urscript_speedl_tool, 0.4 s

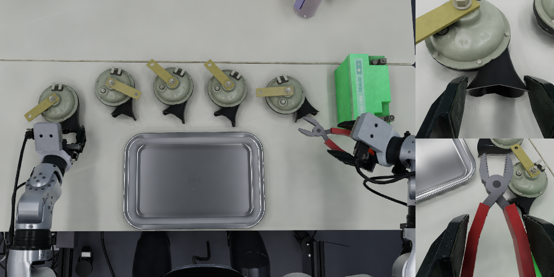R 252 762 137, -67 68 31, 42 0 91, 51. L -297 884 181, 3 60 80, 100 -4 -1, 54. Camera 915, 1 98 18, 100 -1 0

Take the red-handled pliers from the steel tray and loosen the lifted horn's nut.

speedl(in_tool([-0.001, 0.000, 0.001, 0.00, 0.00, 0.00]), a=5) # right
rq_move(106) # right
speedl(in_tool([0.000, -0.002, 0.000, 0.00, 0.00, 0.00]), a=5) # left
rq_move(215) # left
